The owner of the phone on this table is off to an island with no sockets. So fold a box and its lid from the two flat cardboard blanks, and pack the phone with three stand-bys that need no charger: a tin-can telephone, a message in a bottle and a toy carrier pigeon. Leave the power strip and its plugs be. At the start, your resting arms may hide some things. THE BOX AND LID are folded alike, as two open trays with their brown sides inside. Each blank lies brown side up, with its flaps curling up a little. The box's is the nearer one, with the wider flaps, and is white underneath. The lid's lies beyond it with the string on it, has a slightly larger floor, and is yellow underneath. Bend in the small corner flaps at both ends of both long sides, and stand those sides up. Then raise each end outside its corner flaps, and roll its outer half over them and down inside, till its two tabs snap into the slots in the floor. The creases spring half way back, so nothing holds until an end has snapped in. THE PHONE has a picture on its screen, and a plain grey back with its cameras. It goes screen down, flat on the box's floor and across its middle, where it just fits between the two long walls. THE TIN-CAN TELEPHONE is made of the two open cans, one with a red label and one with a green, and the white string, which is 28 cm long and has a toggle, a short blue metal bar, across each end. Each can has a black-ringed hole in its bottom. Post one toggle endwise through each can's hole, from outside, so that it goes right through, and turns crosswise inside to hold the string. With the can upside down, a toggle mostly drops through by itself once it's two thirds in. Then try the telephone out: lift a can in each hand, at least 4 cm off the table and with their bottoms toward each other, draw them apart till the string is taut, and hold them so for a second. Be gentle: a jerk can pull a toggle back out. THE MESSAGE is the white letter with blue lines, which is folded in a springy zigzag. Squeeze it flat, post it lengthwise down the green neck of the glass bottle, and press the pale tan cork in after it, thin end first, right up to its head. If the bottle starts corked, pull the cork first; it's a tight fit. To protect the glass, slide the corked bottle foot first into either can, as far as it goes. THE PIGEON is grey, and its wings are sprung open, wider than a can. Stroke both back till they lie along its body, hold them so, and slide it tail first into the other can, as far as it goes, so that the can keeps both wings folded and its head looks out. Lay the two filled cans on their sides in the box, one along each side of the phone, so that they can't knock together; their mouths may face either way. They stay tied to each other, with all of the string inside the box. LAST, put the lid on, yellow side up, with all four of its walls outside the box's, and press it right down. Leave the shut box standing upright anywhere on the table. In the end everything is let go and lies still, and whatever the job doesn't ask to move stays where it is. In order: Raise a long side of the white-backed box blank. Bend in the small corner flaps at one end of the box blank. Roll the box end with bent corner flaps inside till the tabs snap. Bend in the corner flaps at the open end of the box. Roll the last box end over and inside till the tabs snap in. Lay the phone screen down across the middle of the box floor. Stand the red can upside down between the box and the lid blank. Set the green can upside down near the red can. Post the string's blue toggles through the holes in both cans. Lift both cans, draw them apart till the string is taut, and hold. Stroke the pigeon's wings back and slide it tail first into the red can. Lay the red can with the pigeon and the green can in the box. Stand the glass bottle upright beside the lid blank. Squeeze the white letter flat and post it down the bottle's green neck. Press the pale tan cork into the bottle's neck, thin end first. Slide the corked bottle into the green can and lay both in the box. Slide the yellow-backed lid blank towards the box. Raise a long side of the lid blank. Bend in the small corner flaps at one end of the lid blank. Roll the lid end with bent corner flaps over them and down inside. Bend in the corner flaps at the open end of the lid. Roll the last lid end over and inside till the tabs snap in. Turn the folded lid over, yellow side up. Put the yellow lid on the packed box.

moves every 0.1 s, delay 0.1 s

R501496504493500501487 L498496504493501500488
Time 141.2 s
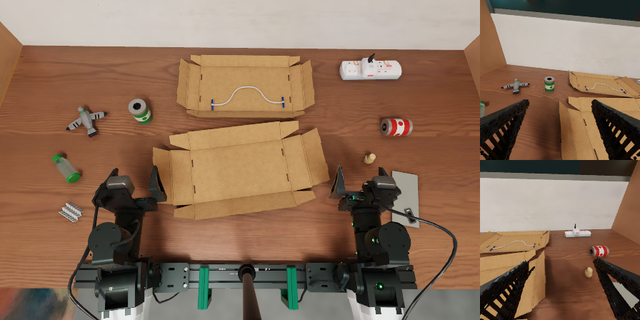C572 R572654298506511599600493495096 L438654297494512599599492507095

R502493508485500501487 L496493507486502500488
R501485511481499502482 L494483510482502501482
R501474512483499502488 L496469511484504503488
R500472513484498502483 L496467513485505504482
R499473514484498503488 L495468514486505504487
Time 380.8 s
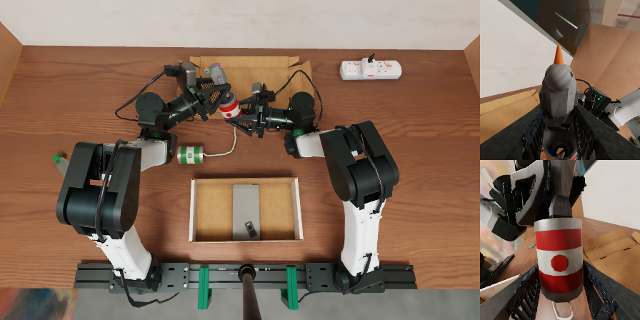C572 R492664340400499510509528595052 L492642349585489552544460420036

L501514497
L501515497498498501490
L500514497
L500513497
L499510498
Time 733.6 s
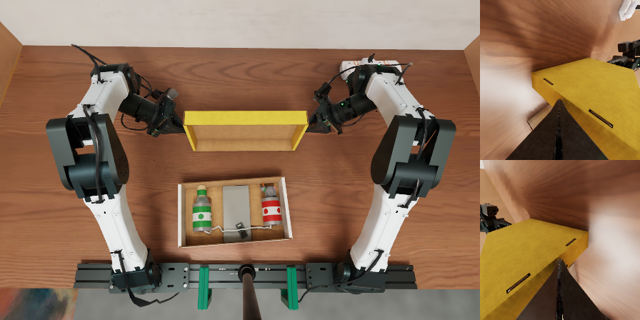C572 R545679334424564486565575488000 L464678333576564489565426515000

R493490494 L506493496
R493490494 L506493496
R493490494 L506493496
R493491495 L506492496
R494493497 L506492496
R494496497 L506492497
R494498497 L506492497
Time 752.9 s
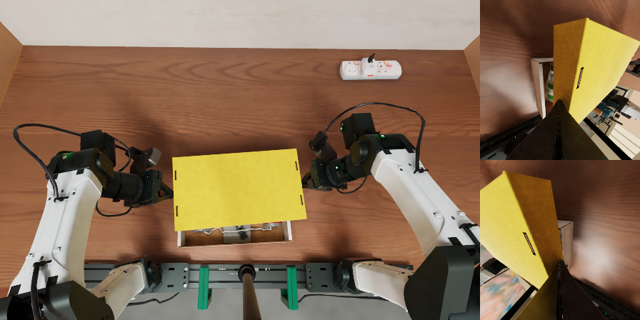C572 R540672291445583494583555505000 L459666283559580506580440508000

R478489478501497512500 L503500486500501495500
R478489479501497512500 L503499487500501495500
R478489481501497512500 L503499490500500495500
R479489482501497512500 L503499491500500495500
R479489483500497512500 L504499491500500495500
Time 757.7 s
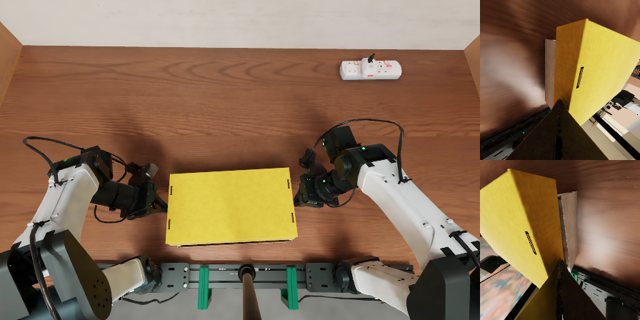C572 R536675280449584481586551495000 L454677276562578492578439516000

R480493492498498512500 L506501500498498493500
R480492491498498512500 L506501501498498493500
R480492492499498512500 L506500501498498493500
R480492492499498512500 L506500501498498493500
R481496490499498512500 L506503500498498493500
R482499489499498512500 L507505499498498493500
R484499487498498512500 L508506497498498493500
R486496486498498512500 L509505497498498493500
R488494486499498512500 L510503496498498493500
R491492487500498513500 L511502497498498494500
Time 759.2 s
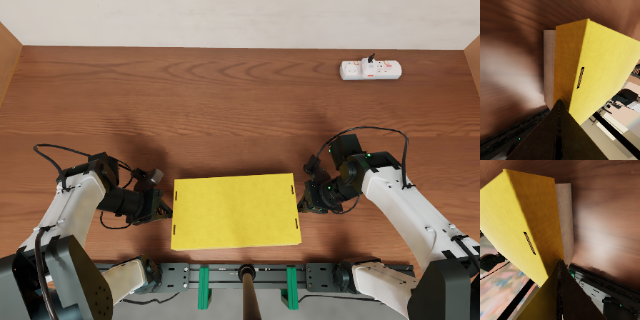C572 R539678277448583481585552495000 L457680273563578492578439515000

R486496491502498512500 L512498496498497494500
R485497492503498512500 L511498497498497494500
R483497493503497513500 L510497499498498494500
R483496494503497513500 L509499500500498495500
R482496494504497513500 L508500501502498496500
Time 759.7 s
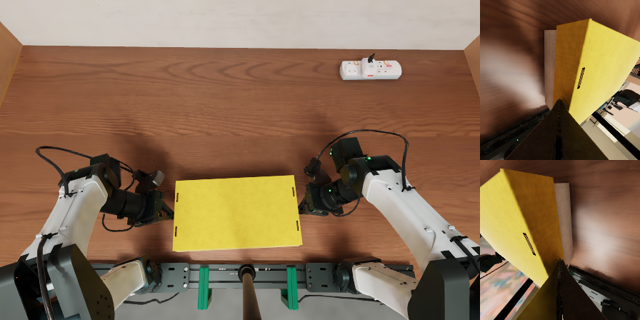C572 R539680276448583481585552495000 L458680273562578493578440514000

R482496494504498514500 L507501501503498496500
R482496494504498514500 L507502501503498496500
R482494495504498515500 L506503501502498496500
R482494494504497515500 L505504501501498497500
R481495495504497514500 L505505501500498497500
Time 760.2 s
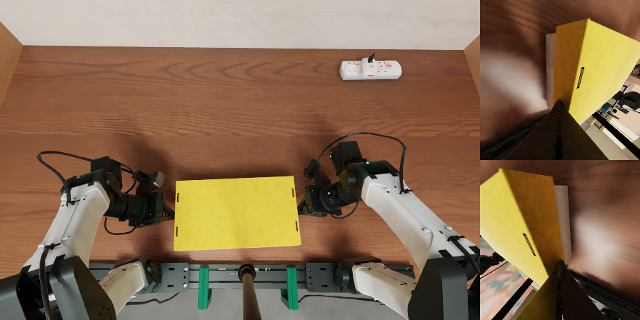C572 R539683276447583484584553497000 L458682273560580497580441511000

R481496495504497514500 L504506500499499496500
R482498494503497513500 L503506500498499496500
R482499494502497512500 L502507499497499496500
R482500494501497512500 L502509499497499497500
R482502494500497511500 L501510499497499497500
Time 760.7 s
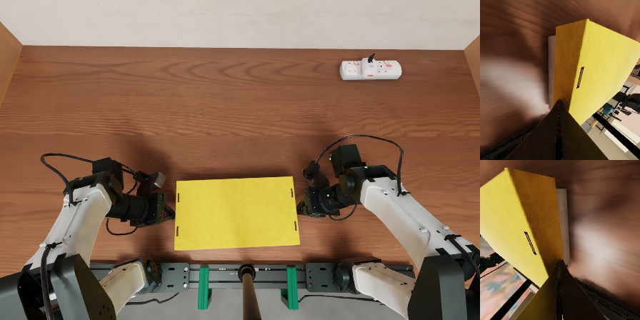C572 R539686276446583487584554499000 L458684273559581499580441510000

R482503493499497510500 L500509499497499497500
R482502493500497510500 L500509499496499497500
R482501493500497510500 L500508499497499497500
R483501493499497509500 L499508499497499498500
R483502493499497509500 L499508499497499498500
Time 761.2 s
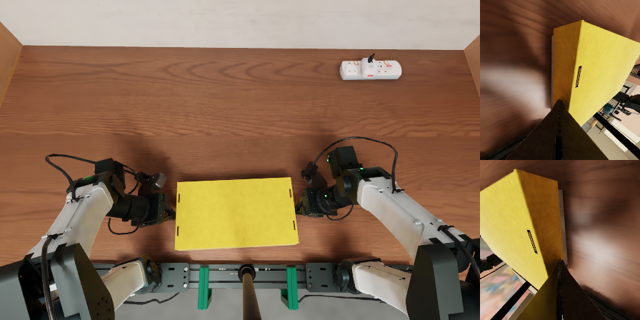C572 R539689277446583487584555500000 L457687274559581498581442511000

R484502492499497508500 L499508499497499498500
R484500491499497508500 L499507498497499497500
R484498490498497508500 L500505497497499497500
R484497490498497509500 L500505497497499497500
R484496490498497509500 L500505497497499498500
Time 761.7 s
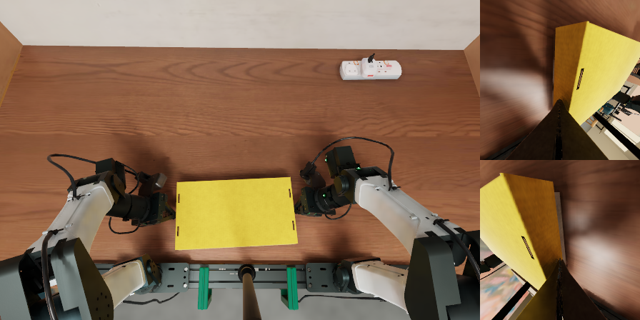C572 R539691277446583487584554500000 L457688274559581498581442511000

R484496490499497509500 L500505497497499498500
R484496490499497509500 L500505497497499497500
R484496490499497509500 L500504497497499497500
R484496490499497509500 L500505497497499498500
R499495494499498505500 L488496501500501501514
R514494498500499502500 L476487504502503505507
R522486508505496496514 L471479513507507511510
R525478523513492490510 L468477525513512519505
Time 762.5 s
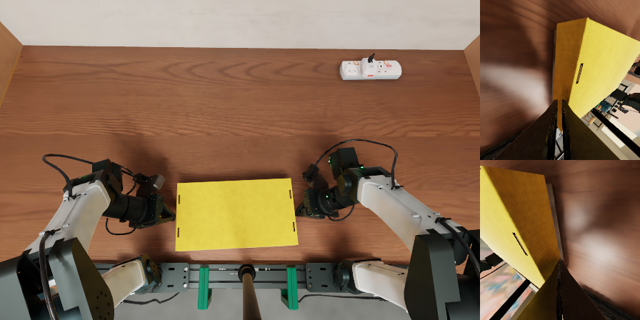C572 R542689276446583484584554496004 L455684274559581496581442510009

R523472531518488485515 L467477527513513523513
R523470532520487482508 L467478525511513525509
R523470531520486480515 L468478524510513526514
R523470530520486479511 L467477524510513527510
R522469528519486478515 L466476524510513527515
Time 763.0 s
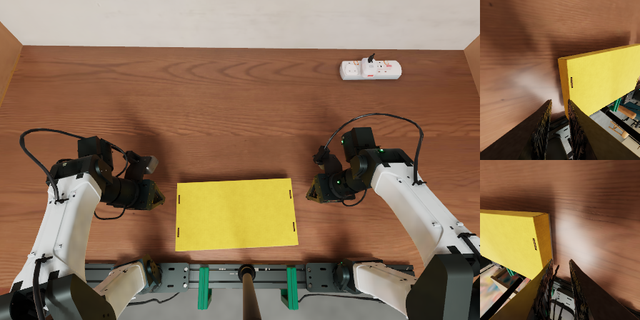C572 R551679288466594496593535515029 L448673284538592506592463487031

R522468528519486478511 L465475524510512528510
R522467528519486478516 L465475524510512528514
R522466528519486478511 L464473525510512528510
R516475519514489484505 L470481517507508522505
R510484510509493489500 L475489510503504516500
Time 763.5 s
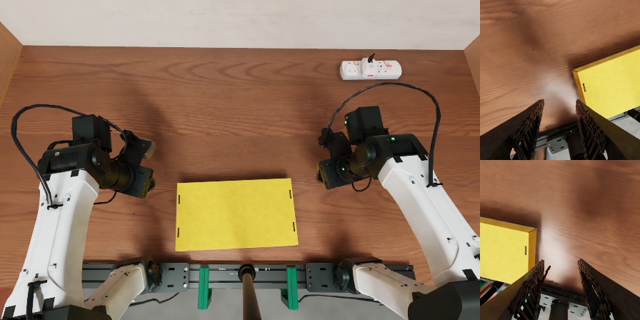C572 R558668298488599512594507532050 L441664292515598516595491469050

R504491503505495494500 L481495505500502511500
R501492502504496496500 L483496505500501509500
R499492502504496498500 L485496506500501508500
R498492503504496498500 L486496505500500507500
R498492503504496499500 L486496505500500507500
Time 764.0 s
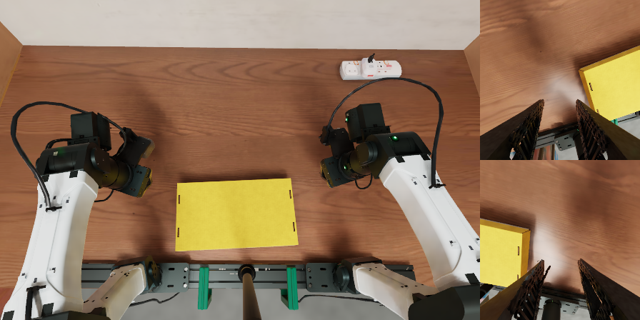C572 R560668299492599512594503533050 L440664292512598516594494468050

R498492503504497499500 L486496505500500507500
R498492502504497499500 L486496505500500507500
R498492502504497499500 L486496505500500507500
R498492502504497499500 L486496505500500507500
R498492502504497499500 L488497504500500506500
R498493502504497499500 L491500502499500504500
R498492502504497499500 L495501501
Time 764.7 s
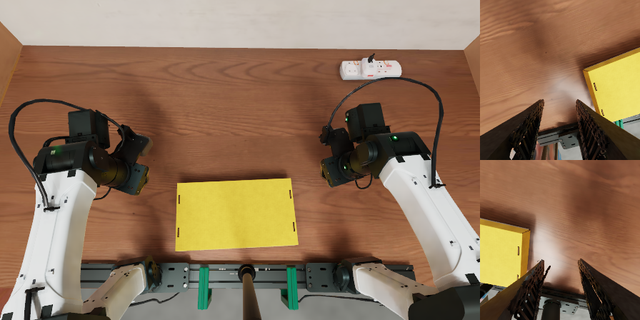C572 R560667299492599512594503534050 L437662293506598517594500467050

R498493501503497499500 L497501501
R498494502503497499500 L497501501
R498494502503498499500 L497502501
R499494502503498499500 L497502501
R499494501503498499500 L498502501
R499494501503498499500 L498502500
R498494501503498499500 L498502500
R498494501503498500500 L498502501
R498494501503498500500 L498502501
R499494501503498500500 L498502500
R499494501503498500500 L497502500
R499494501503498500500 L497502500
R499494501503498500500 L498501500
R499494501 L498501501
R499496501 L498501501
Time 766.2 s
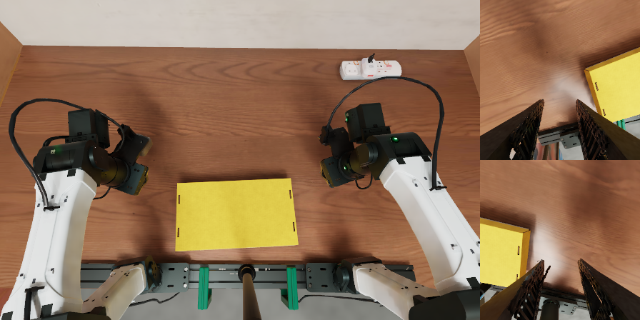C572 R559667299493599514593502535050 L437662293506598517594500466050

R499497501 L498501501
R499497501 L498502501
R499497501 L498502501
R499497501 L498502500
R499497501 L497502500
R499498500 L497502500
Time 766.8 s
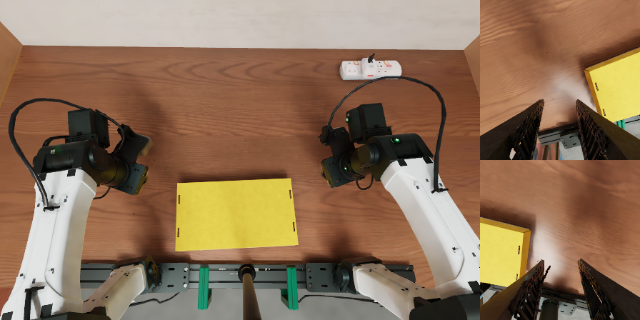C572 R559666299493599514593502536050 L437662294506598518594500466050

done
